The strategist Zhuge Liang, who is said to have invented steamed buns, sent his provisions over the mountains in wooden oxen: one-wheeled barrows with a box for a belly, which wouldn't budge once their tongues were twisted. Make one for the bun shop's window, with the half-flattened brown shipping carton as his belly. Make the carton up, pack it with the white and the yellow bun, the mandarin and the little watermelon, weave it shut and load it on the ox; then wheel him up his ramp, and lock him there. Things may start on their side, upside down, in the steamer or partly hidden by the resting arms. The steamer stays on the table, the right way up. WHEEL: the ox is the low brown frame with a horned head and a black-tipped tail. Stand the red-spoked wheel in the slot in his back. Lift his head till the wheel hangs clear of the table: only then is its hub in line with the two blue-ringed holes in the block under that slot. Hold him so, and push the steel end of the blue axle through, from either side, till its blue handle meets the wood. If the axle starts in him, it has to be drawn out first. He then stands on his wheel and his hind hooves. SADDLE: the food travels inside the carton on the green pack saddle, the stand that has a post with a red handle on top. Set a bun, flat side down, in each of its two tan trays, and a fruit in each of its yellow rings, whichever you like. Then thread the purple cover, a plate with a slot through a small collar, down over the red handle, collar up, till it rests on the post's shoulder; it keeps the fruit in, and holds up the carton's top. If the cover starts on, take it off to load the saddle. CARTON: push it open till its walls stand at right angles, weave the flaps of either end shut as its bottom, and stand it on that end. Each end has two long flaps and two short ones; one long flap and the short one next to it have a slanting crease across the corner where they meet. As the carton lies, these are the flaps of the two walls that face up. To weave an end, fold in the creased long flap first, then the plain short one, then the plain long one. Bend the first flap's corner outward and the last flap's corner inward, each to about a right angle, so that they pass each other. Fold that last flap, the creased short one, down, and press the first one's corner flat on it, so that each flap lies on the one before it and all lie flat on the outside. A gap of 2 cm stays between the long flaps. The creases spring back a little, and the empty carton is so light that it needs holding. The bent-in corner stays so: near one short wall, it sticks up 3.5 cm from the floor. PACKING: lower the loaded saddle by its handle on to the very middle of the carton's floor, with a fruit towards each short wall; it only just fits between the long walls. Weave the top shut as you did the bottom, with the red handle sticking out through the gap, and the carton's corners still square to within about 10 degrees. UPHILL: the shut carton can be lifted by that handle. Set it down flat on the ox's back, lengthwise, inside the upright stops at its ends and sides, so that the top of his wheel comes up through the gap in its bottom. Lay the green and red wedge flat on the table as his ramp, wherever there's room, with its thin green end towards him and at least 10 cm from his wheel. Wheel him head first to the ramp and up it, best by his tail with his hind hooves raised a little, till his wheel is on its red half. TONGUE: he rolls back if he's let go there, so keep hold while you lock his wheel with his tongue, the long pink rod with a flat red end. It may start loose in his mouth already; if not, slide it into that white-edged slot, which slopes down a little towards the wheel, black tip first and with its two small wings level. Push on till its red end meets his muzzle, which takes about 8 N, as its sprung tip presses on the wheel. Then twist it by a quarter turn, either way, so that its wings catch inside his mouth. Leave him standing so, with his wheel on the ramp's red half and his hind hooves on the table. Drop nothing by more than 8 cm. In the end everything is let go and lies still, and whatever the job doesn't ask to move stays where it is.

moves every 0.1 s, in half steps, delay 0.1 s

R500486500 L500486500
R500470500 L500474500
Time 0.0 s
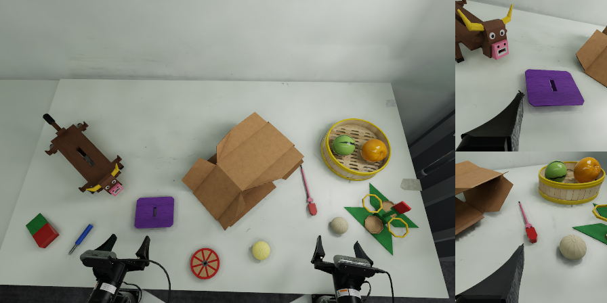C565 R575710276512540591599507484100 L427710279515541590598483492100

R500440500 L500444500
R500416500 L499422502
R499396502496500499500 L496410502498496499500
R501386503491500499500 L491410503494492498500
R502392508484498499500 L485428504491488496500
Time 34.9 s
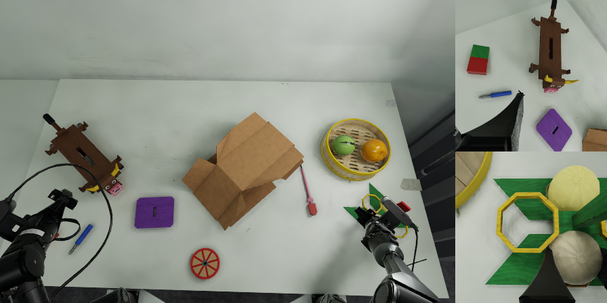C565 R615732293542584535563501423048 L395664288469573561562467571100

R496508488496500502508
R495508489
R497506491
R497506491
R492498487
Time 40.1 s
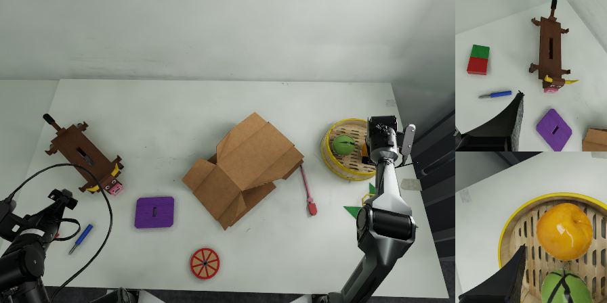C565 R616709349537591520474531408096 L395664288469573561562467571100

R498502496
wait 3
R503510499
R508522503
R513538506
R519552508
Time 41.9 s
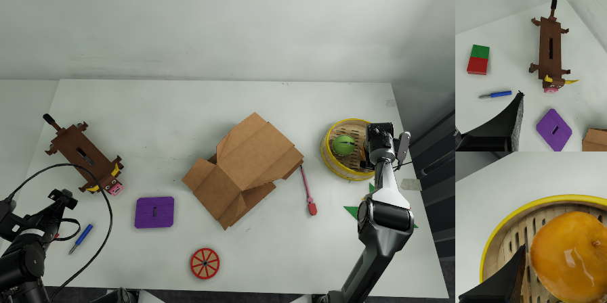C565 R620722351535592518472529408094 L395664288469573561562467571100

R504504501499498497490
R504504501499498497490
R504504501499498497490
R504504501499498497490
R504504501499498497490
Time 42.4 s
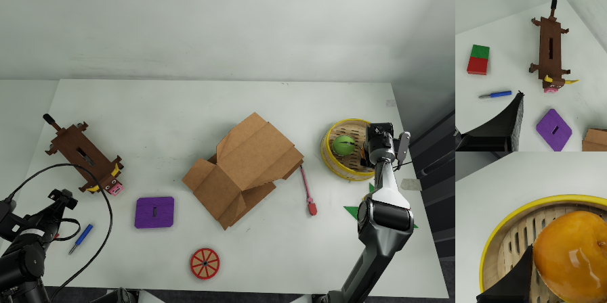C565 R621723351536592518472529408079 L395664288469573561562467571100

R503504499499498497490
R503504499499498497490
R500504500500500500490
R499504497500500500495
R499504497499500502495
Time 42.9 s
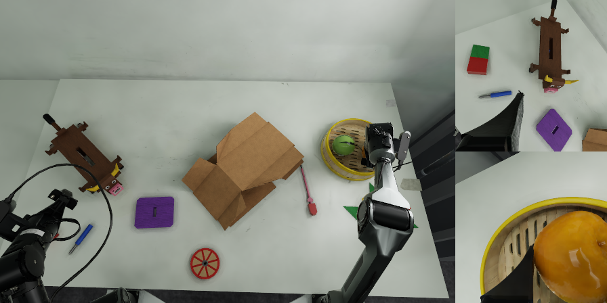C565 R621723351537591519473530408077 L395664288469573561562467571100

R498490499499500502495
R499478497499500502505
R499454497
R497434498
R496428495
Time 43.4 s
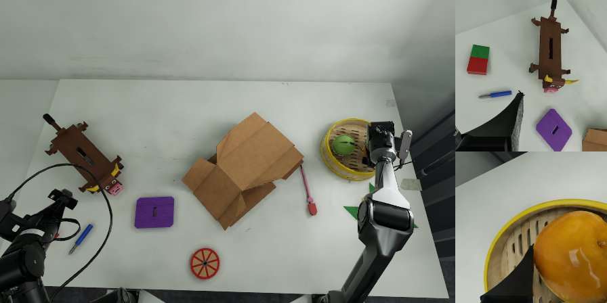C565 R622719351537591518473529408077 L395664288469573561562467571100

R496426492500498500500
R492438477499494497500
R487450462497490493500
R483460440494484491500
R483466430492480487500
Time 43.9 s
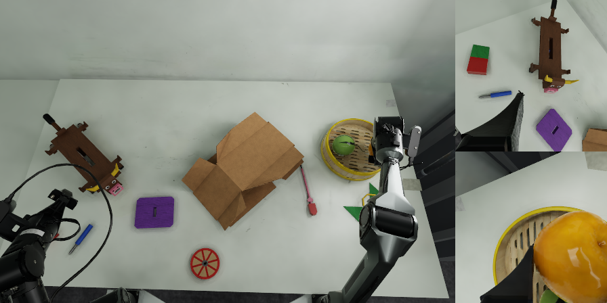C565 R621710345538591516475526407077 L395664288469573561562467571100

R482470424492476487500
R480472423493476485500
R479484422493474485500
R479494422491474484500
R479508425493476485500
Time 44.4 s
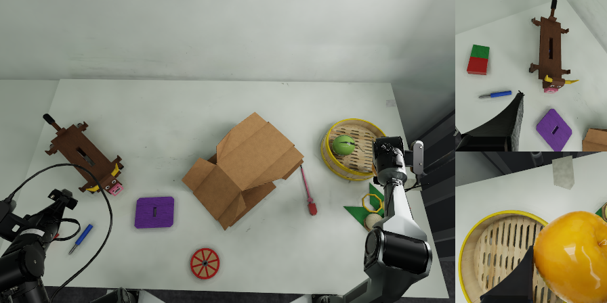C565 R618707327543589515490521403077 L395664288469573561562467571100

R482514434493478485500
R486510454495482489500
R488508465498486492500
R489506470500488493500
R488506472500490493500
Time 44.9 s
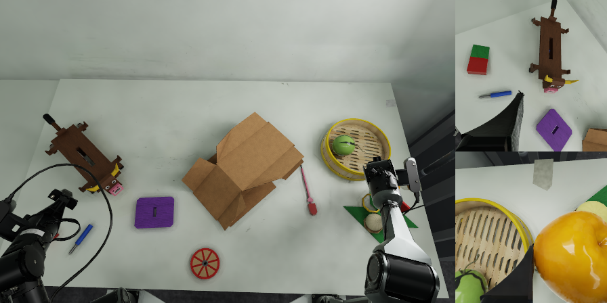C565 R615711315548587515503515401077 L395664288469573561562467571100

R490504476501492496500
R491502482501492496500
R494498491502494497500
R493498493502494497500
R493498493502494497500
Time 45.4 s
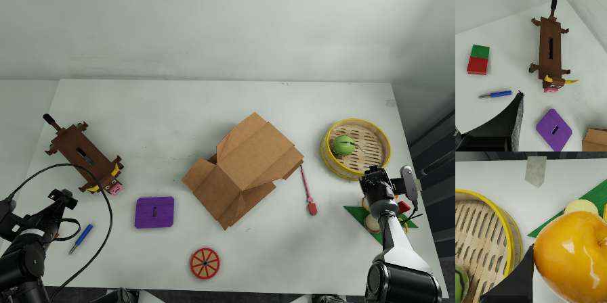C565 R615713311549586515507514401077 L395664288469573561562467571100

R494498488502494497500
R492500487
R494498491501496498500
R495496494
R495494497
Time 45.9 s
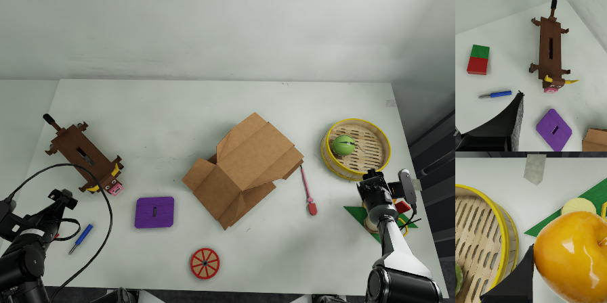C565 R614715309549585517510514401077 L395664288469573561562467571100

R497492498
R497494498
R497494498
R497492498
R497494498
R497494498
R497494498
R497494498
R497494498
R497494498
R498496499
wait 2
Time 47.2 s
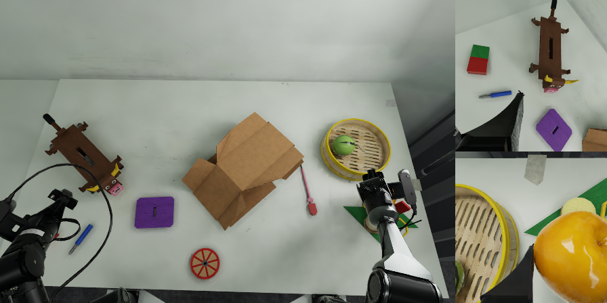C565 R614714309549585518510515402077 L395664288469573561562467571100

hold
R502510497
R505522493
R506536492
R506544492
R507544493
R507542497
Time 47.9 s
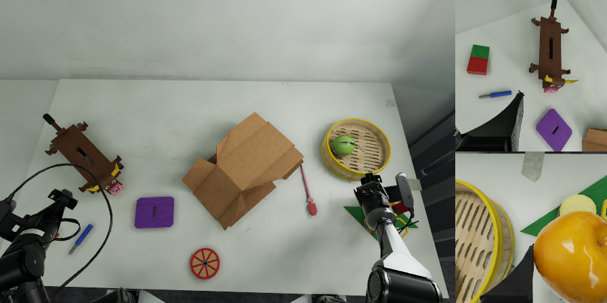C565 R614719307550585518511514402077 L395664288469573561562467571100

R506528499
R504518501
R504512501500502500514
R503510499500502500511
R503510499499502502505
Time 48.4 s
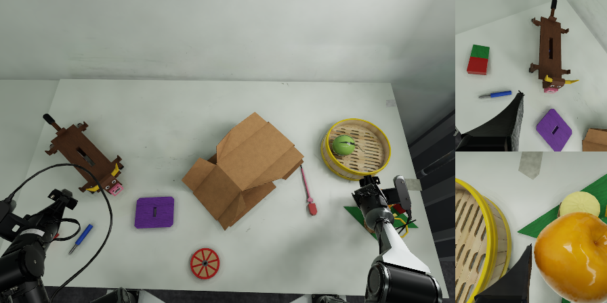C565 R614721307551584519511515402089 L395664288469573561562467571100

R501512498
R501512498
R500510500
R494500498
R485488497
R470468498
R459448496
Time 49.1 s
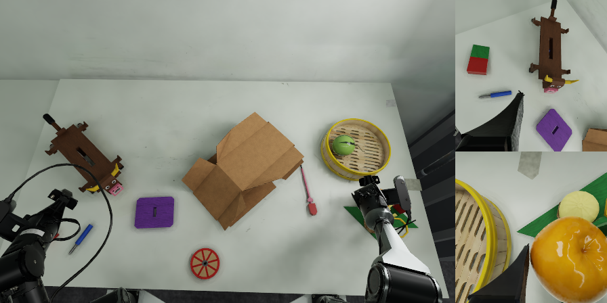C565 R613720307550585518511515402088 L395664288469573561562467571100

R460442499
R462444503
R466456520501496506509
R468464536503494509509
R466470557504490515505
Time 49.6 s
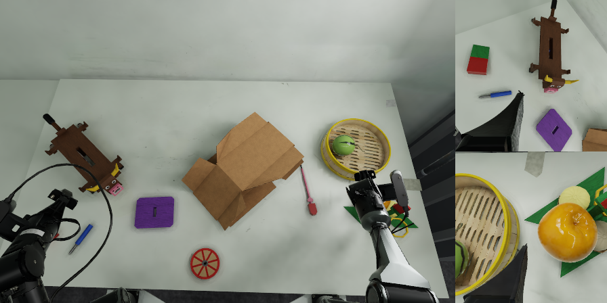C565 R606709309549585520512516402096 L395664288469573561562467571100

R462472569505488518500
R467482562501488516500
R468492568501488516500
R469500576503488514500
R470502586504486515500
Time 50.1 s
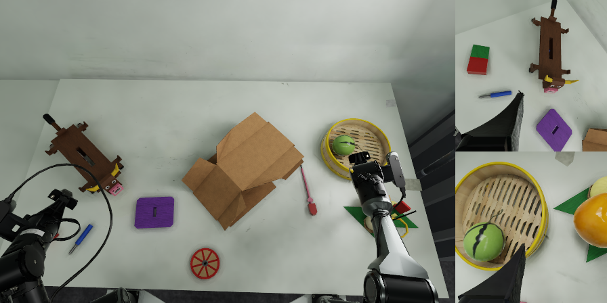C565 R600705323539588527517522404097 L395664288469573561562467571100

R472508590504488515500
R476512588503488514500
R479516583503490514500
R485514557500492510500
R487512550500494510500
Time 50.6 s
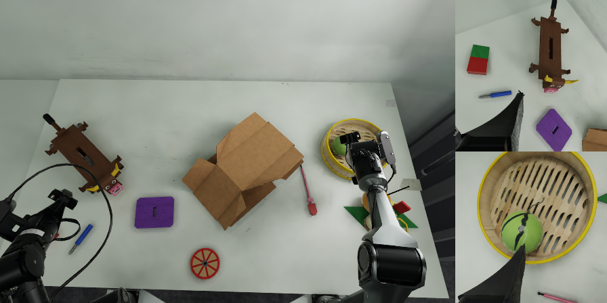C565 R596706339530590532522526406097 L395664288469573561562467571100

R489512544502494508500
R489512544502494508500
R493510539501496506500
R494508533501496506500
R497506522
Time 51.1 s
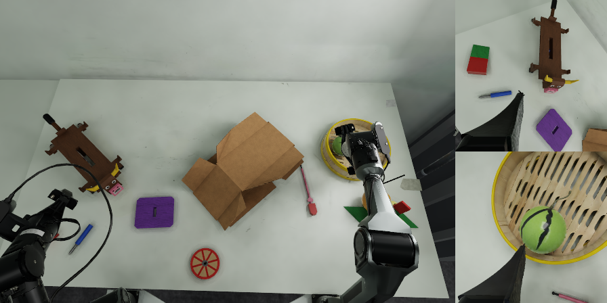C565 R594708346525591534524528407097 L395664288469573561562467571100

R496506519
R498508520499498504500
R497508522
R497508522501498506500
R497506518
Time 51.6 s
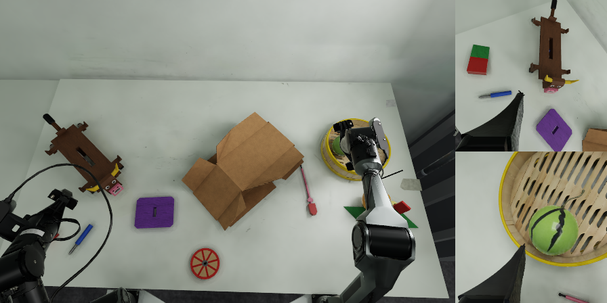C565 R593708349524591534524529407097 L395664288469573561562467571100

R498506513
R502504508
R503504507
R503504507
R503504507
R501504506
R501504506
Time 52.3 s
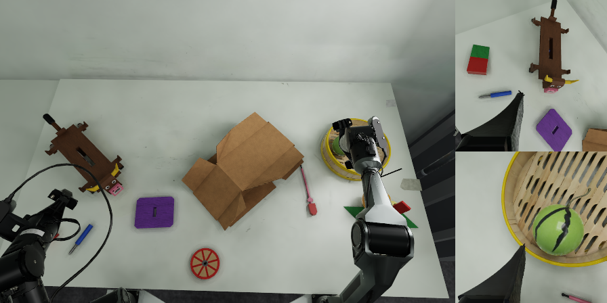C565 R593709351523591535524529407097 L395664288469573561562467571100

R501502506
R502502504
R502502504
R501502503
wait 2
R501502503
R501504503
hold
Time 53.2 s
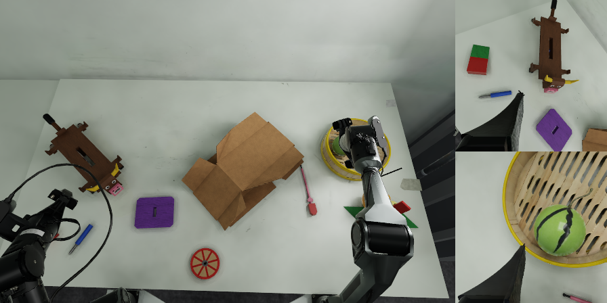C565 R593709351522591535524529408097 L395664288469573561562467571100

hold
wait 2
R504510505
R506520509
R509534516
R511544522
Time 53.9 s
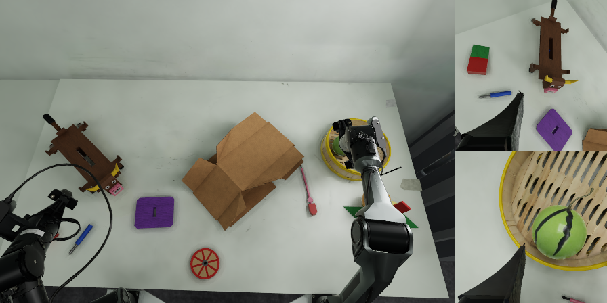C565 R594712351522592533524528407097 L395664288469573561562467571100

R513548526
R513550526
R513542524
R511534522
R507516517
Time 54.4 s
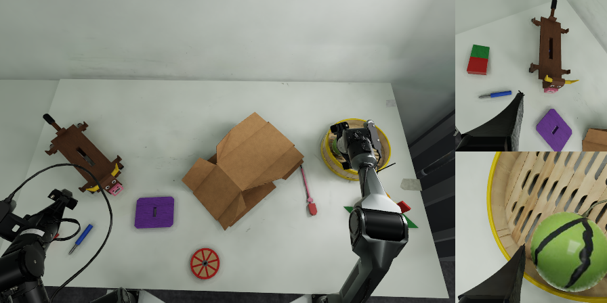C565 R596722355521592533524528407097 L395664288469573561562467571100

R505506511
R501502506
R501502506
R501502506501498498495
R502502504501498498495
R501500503501498498490
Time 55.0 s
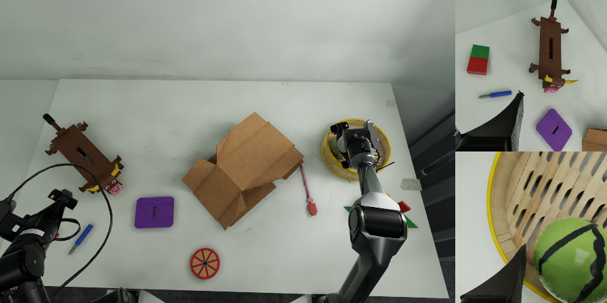C565 R596724356521592533524528407093 L395664288469573561562467571100

R501498503504500498490
R502498504504500498490
R501498503503500499490
R501498503501500498490
R502498501501500498490
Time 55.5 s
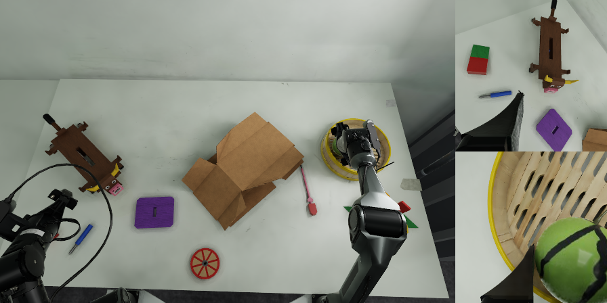C565 R596723356521592534524529407073 L395664288469573561562467571100

R502498501501500498490
R500498500501500498490
R500498500501500498495
R502498501501500498495
R500486500501500498495
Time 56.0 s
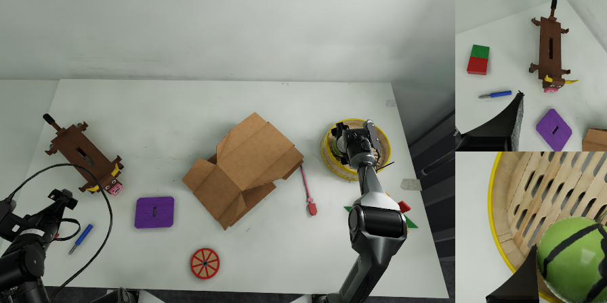C565 R596723356521592534524529407072 L395664288469573561562467571100

R500472500501500498505
R500448500
R500426500
R499420497
R500424493504502501500
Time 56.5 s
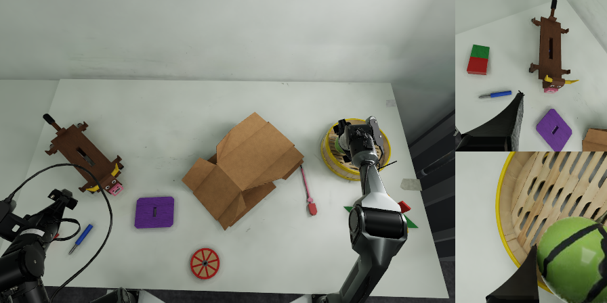C565 R597716356522592533524528407072 L395664288469573561562467571100

R507440473506508502500
R515454457505514503500
R525458439507520505500
R528462427508526506500
R527468433508524506500
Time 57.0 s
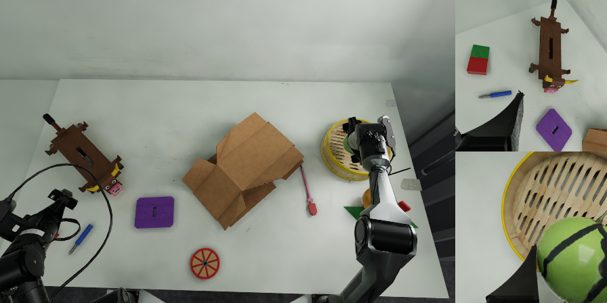C565 R600706348523591533516530406072 L395664288469573561562467571100

R527466436511524505500
R528464434513524506500
R530462428513526506500
R531460427513528506500
R531460427513528506500
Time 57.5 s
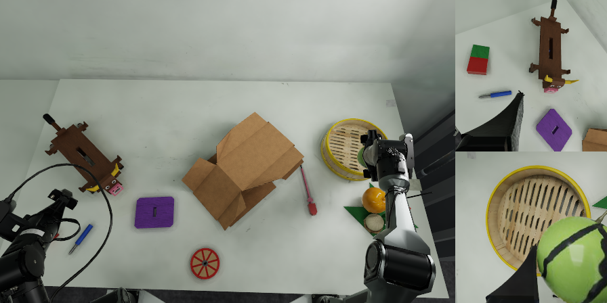C565 R606700333526591534499535407072 L395664288469573561562467571100

R530460426513528506500
R530462426513528506500
R529464423510528507500
R527466422510528507500
R527466419509528508500
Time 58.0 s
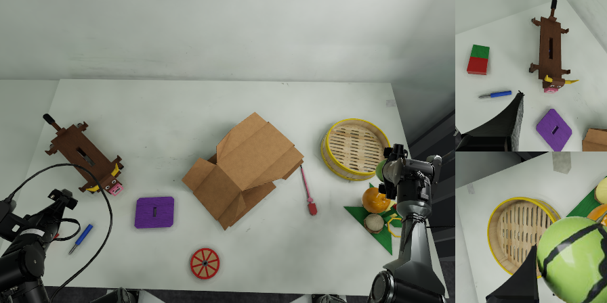C565 R614691319529589536480542412072 L395664288469573561562467571100

R527468419509528508500
R527468419509526508500
R525470418507526507500
R525470418507526507500
R524472419507524507500
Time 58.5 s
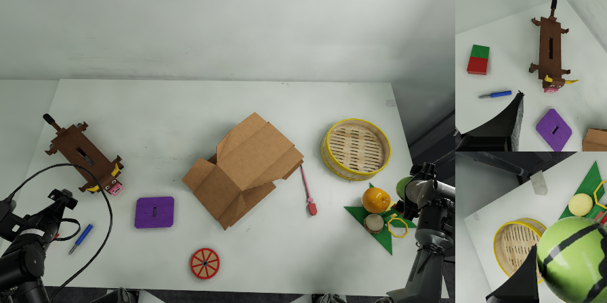C565 R621684303532588535461546420072 L395664288469573561562467571100

R527482419505526511500
R528492417504526512500
R518500439500518510500
R514516451498514510500
R515530454495514514500
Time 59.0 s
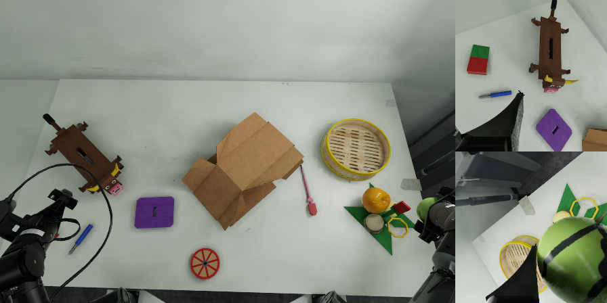C565 R627681289532589532446545429072 L395664288469573561562467571100

R513558463492512519500
R510578475487508523500
R504574488488504521500
R503578499487502518500
R502580504487500518500
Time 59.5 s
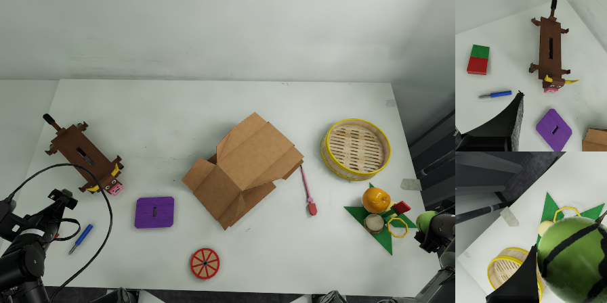C565 R629693284522595524436532430072 L395664288469573561562467571100

R503582507489500516500
R501562506492500512500
R501552506493500510500
R501546506494500508500
R501546506494500508500
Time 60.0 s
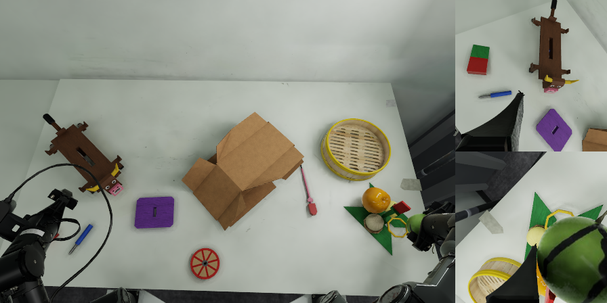C565 R630705285513598517434522428072 L395664288469573561562467571100

R499542504494500508500
R498536503495498507500
R496526502497498505500
R496524502
R496524502498500503500
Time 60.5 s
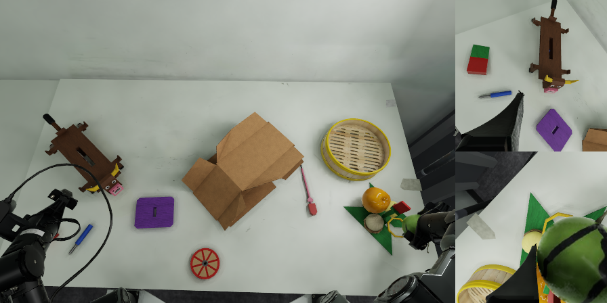C565 R631710285509599514434517427072 L395664288469573561562467571100

R498526503497500505500
R496526502497500505500
R496522502
R498514503
R496510502
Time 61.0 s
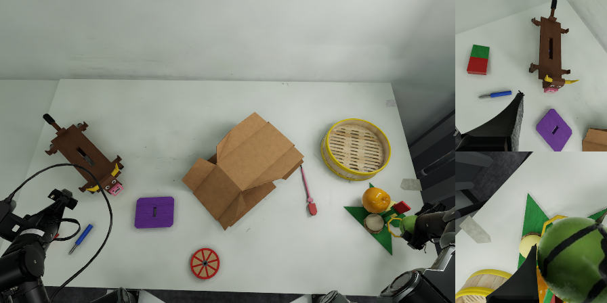C565 R631713286507599513433514427072 L395664288469573561562467571100

R494510501
R494508501
R494508501
R494508501
R494508501
R494508501
R494508501
R497506501
hold
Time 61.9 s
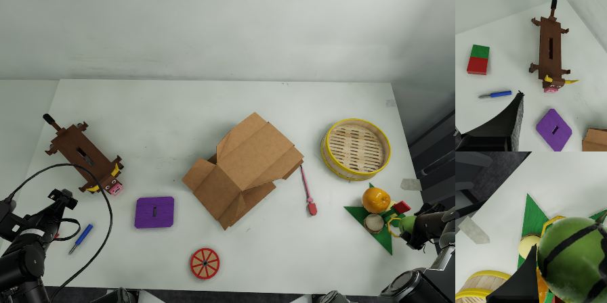C565 R631714286507599513433514427072 L395664288469573561562467571100

hold
hold
R495512507 L509510504497504501500
R494522513 L518518505496508502500
R491534516 L533536508491516503500
R490540518 L540550508487520505500
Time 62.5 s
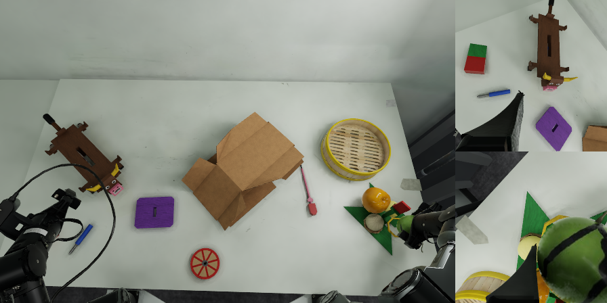C565 R630717287507599513434514426072 L398666289472575560565469569100

R494536513 L549558510487524505467
R497530508 L554562510485526507467
R498518503 L541546507491520506480
R499510502 L541548507491520506500
L546554510488524506500
